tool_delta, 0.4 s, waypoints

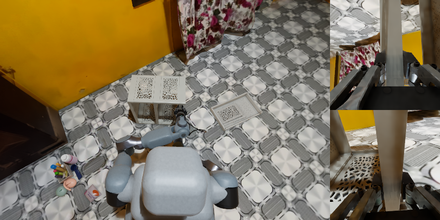R 96 1373 560, 5 29 96, 100 0 -5, 22. L 96 1095 556, 4 53 84, -100 0 5, 22. Camera 1444, -1 90 43, 100 2 0

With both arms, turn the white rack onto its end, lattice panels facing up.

R495499502500500500478 L506503506500501500478
